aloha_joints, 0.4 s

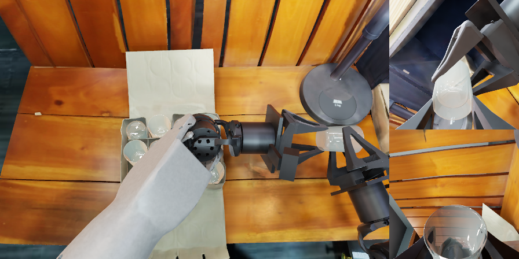R joints 22 -4 8 112 -97 -7 3, 508 -116 164, 96 26 4, 1 13 -99, 43. L joints 20 30 -45 -90 -1 -35 41, 506 -73 167, 1 -100 -9, -71 6 -70, 39. Camera 327 155 693, 36 -2 -93, -2 -100 1
[0.357, 0.519, -0.778, -1.562, -0.013, -0.608, 0.717, 0.43, 0.388, -0.065, 0.139, 1.951, -1.698, -0.126, 0.048, 0.48]

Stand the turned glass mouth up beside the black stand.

[0.357, 0.519, -0.778, -1.562, -0.014, -0.608, 0.717, 0.63, 0.388, -0.065, 0.139, 1.951, -1.699, -0.126, 0.049, 0.39]
